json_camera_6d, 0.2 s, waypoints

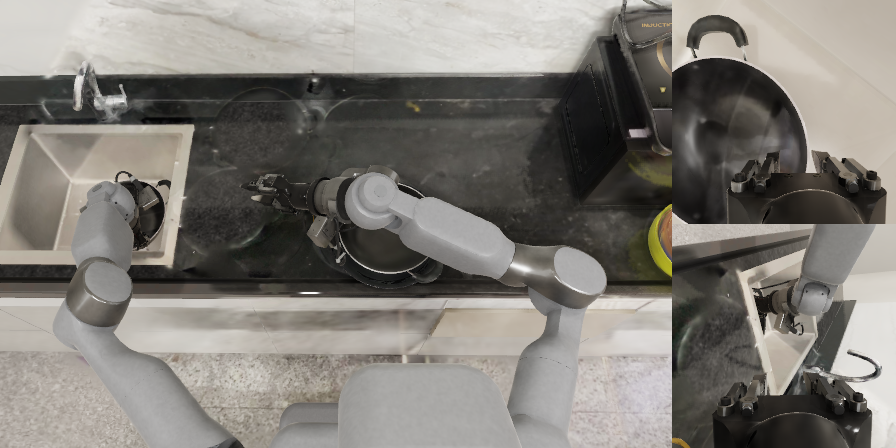R -174 -65 1074, -81 -10 58, -46 -53 -71, 39. L -521 43 1426, -11 29 95, 63 76 -16, 35. Camera 1555, -2 -43 -90
{"right": {"position": [-0.174, -0.065, 1.074], "rotation": [-0.379, 0.841, -0.386, -0.455, -0.533, -0.714], "gripper": 0.039}, "left": {"position": [-0.521, 0.043, 1.426], "rotation": [0.771, -0.579, 0.264, 0.627, 0.763, -0.157], "gripper": 0.035}}

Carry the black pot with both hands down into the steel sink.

{"right": {"position": [-0.174, -0.065, 1.074], "rotation": [-0.380, 0.841, -0.386, -0.453, -0.533, -0.715], "gripper": 0.040}, "left": {"position": [-0.516, 0.029, 1.388], "rotation": [0.772, -0.581, 0.259, 0.627, 0.764, -0.154], "gripper": 0.036}}
